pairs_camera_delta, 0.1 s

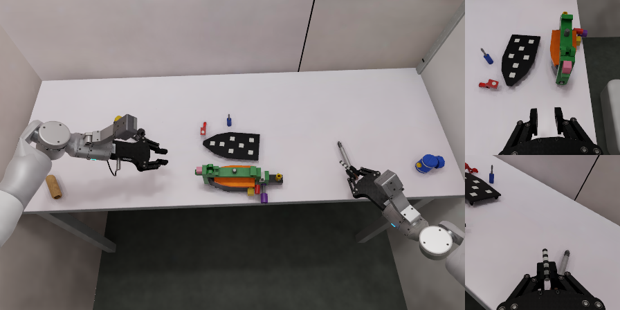R 324 43 865, -47 -60 65, 76 -65 -5, 7. L -185 5 843, 82 14 56, 14 90 -42, 24. Camera 867, -1 -47 -88

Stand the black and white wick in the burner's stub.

R: position x=-25 y=-9 z=-13 rotation rx=+2.2 ry=+3.2 rz=-17.5 grip=-7 | L: position x=-2 y=+0 z=+1 rotation rx=-0.4 ry=-0.5 rz=-0.1 grip=+1
